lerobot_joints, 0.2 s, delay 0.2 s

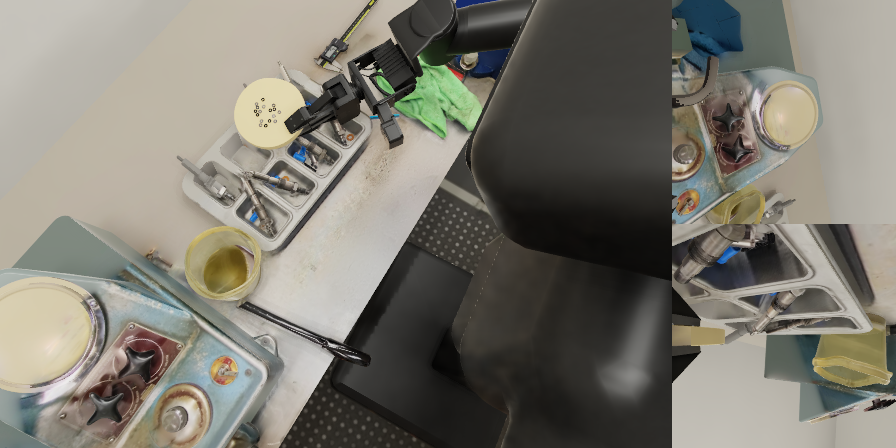R joints 1 -51 25 -95 62 -31 -15, 409 -160 87, 56 80 -18, 4 20 98, 14. L joints 27 23 68 -155 0 75 -86, 256 432 316, 77 -31 -56, -38 -93 -1, 107. Camera 164 143 726, 13 -26 -96, -88 -47 0
{"right_j1.pos": 1.5, "right_j2.pos": -51.0, "right_j3.pos": 25.1, "right_j4.pos": -94.7, "right_j5.pos": 62.1, "right_j6.pos": -31.0, "right_j7.pos": -14.8, "right_grip.pos": 13, "left_j1.pos": 26.6, "left_j2.pos": 22.9, "left_j3.pos": 67.5, "left_j4.pos": -155.2, "left_j5.pos": 0.2, "left_j6.pos": 75.2, "left_j7.pos": -86.4, "left_grip.pos": 100}

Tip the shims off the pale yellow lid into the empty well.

{"right_j1.pos": 1.9, "right_j2.pos": -52.1, "right_j3.pos": 24.8, "right_j4.pos": -97.4, "right_j5.pos": 62.3, "right_j6.pos": -29.6, "right_j7.pos": -10.4, "right_grip.pos": 0, "left_j1.pos": 26.6, "left_j2.pos": 22.9, "left_j3.pos": 67.5, "left_j4.pos": -155.2, "left_j5.pos": 0.2, "left_j6.pos": 75.2, "left_j7.pos": -86.4, "left_grip.pos": 100}
